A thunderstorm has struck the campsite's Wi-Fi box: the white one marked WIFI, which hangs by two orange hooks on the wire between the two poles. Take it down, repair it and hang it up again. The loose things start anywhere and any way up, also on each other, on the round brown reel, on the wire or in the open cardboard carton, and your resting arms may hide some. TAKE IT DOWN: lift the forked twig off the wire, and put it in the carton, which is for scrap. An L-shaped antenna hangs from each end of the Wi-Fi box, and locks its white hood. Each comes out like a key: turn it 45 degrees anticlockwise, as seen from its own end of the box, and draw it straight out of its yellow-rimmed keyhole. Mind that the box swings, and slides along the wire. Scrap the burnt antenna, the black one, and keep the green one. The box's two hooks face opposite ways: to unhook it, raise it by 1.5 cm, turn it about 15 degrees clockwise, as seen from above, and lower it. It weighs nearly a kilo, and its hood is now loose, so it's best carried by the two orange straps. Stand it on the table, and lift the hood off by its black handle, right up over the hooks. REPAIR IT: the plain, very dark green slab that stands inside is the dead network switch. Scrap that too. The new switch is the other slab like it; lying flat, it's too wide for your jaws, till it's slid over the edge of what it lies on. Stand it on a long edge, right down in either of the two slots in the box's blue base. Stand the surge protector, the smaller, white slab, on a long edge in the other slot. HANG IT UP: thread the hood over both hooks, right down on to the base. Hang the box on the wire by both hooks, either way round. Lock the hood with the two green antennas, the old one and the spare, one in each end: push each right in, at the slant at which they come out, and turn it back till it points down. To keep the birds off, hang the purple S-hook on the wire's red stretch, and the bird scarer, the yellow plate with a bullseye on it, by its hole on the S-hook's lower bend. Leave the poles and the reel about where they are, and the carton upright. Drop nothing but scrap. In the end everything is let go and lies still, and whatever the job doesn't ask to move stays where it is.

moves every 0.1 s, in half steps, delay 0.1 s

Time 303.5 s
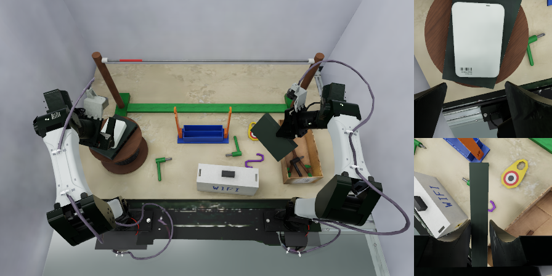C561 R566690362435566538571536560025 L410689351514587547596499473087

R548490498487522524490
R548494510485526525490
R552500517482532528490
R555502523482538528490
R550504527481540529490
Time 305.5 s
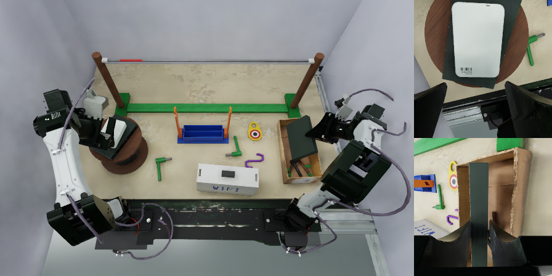C561 R599710371452565559581559502025 L410689351514587547596499473087

R483528494495498513490
R482534492497498511490
R485532493497496511490
R485532493496496510490
R488530490496496507490
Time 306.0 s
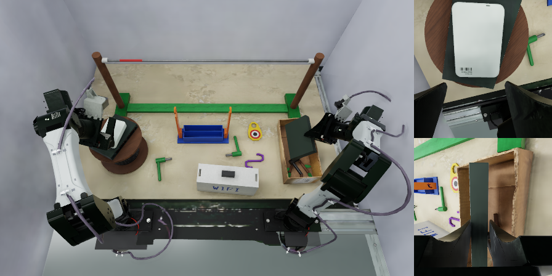C561 R598711371451563560579561501025 L410689351514587547596499473087

R488530490494496506490
R486530491494496506490
R488530490494496506490
R489530491494496506490
R488530490496494504490
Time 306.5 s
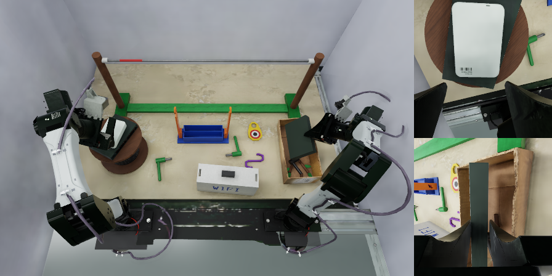C561 R598711371451563560579562500025 L410689351514587547596499473087

R488530490496494504490
R488530490496494504490
R488530490496494504490
R489528491496494504490
R490528490494496503490
R497524491494496500490
R504516496496498493490
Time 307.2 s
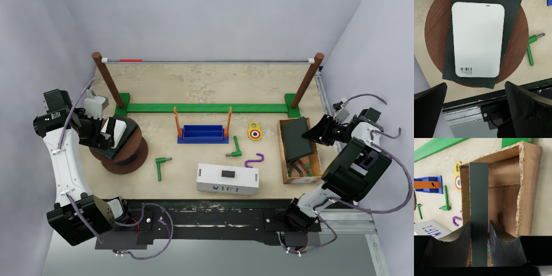C561 R595713370446561559575566500025 L410689351514587547596499473087

R507510499497498491490
R507510499499498490490
R507510499499498490490
R508510500499498490490
R508508500499498490490
R510508499499498490490
R510508499499498490490
R510508499499498490490
R508508500499498490490
R508508500499498490490
R508508500500498492490
R510508499500498492526 L500504503
R510508499500498492526 L501510504
R511502497500498492524 L505522511
R506492492 L508534517
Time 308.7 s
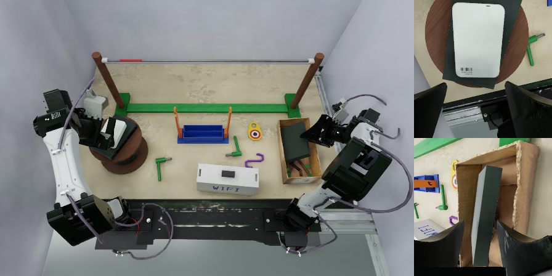C561 R597714371448562559578563503050 L410689352514587548596500473087

R506466486 L511544520497500500500
R508442482494502503500 L508548517
R502424487493502504500 L504540516
R495420491496502504500 L500534511
R486428488494502506500 L500528508
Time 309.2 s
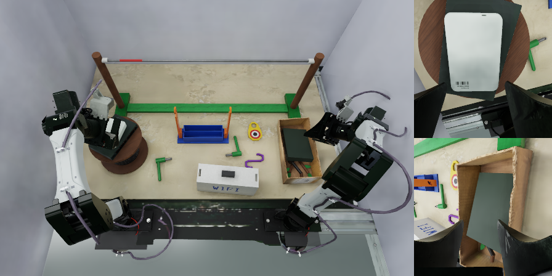C561 R599708371449563559579561503050 L412694355515587548596500471087

R482438487494502506500 L500524506
R480446488493502507500 L500524503
R483452491494502506500 L500524500494496500500
R482456492494502506500 L500524500494496500500
R482456495494502506500 L501526499494498500500
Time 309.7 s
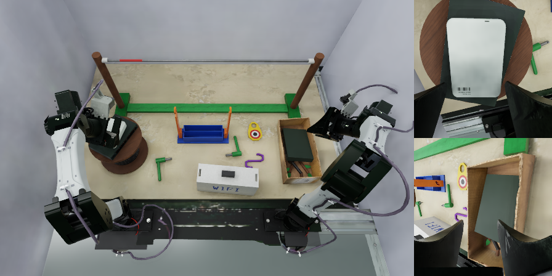C561 R599702371449563559579561503050 L412695356514586549596501472087

R482456495494502506500 L501526499494498500500
R482456495494502506500 L501526499494498500500
R483464494494504506500 L501524499494498500500
R483470491494504506500 L501524499494496500500
R483474491494504506500 L502522496494496500500
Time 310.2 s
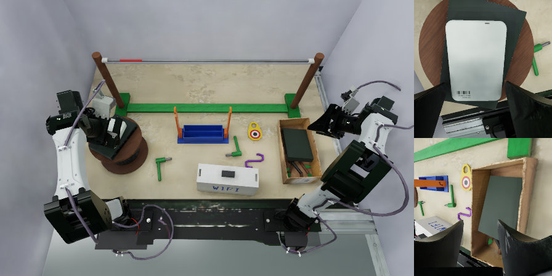C561 R598699371449563559579561504050 L412696357514586549596501471087

R485474490494504506500 L502522496494496500500
R486476491494504506500 L500520494494496500500
R486476491494502506500 L500520494496498498500
R486476491494502506500 L502520493494498497500
R486476491494502506500 L502520493494498497500
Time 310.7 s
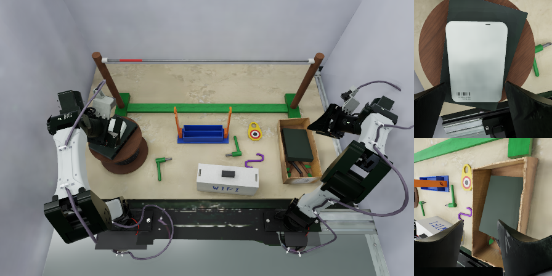C561 R598699371448563558579562503050 L412697357513586549596501472087

R487476493496504504500 L503518494
R486476494496504504500 L503518494
R486476494496504504500 L503518494
R489476494496502504500 L503518494
R489476494 L503518494
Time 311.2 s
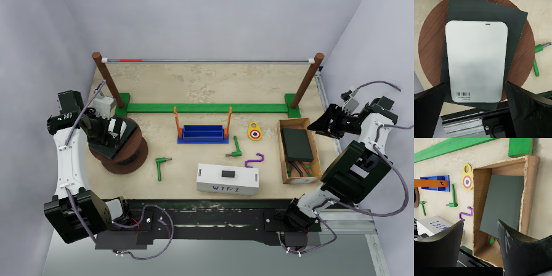C561 R598699371448563558578562503050 L412697357513586549596501472087

R489476494 L503518494
R489476494 L502518493
R487478493496502504500 L503518494
R489480494 L503518494
R490486496 L503518494
R493490496 L502518493
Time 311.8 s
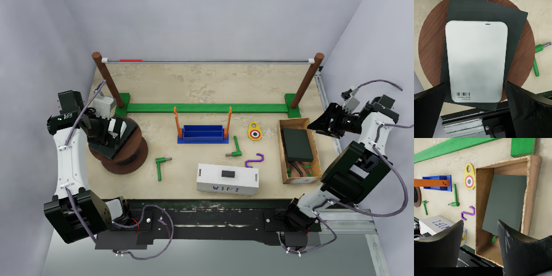C561 R597697371448563558578563502050 L412697357513586549596501472087

R494490497 L502518493
R494492497 L503518494
R494492497 L503518494
R494492497 L503518494
R496492498 L503518494
R494492497 L503518494
R496492498 L503518494
R497492497 L503518494
R497494497 L503518494
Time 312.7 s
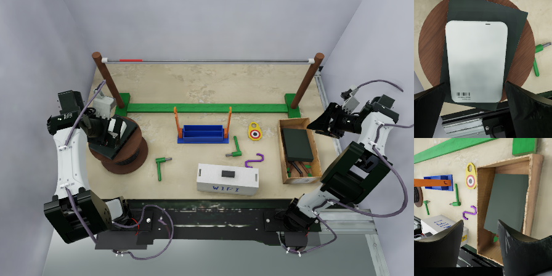C561 R597697370448563558577563502050 L412697357513586548596501472087

R497494497 L503516494
R499494499 L502512496496498498460
R499494499 L502512496496498498460
R499494499 L502510496497498500460
R499494499 L500510497497498500460
